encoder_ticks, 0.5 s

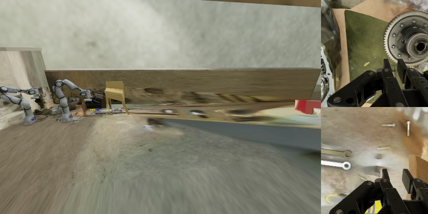R joints -73 -14 -1 -151 5 133 -82, 120 -683 182, 4 7 -100, -5 100 7, 27. L joints -58 -54 54 -159 46 113 -41, 331 283 214, 0 0 -100, -1 100 0, 17. Camera -2819 -1555 1229, 92 -17 -36, -19 -98 0
1215,1892,2038,335,2104,3559,1119,27,1389,1437,2664,236,2567,3329,1580,17

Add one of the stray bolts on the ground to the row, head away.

1221,1933,1988,151,2171,3777,948,27,1389,1437,2664,236,2566,3329,1580,17
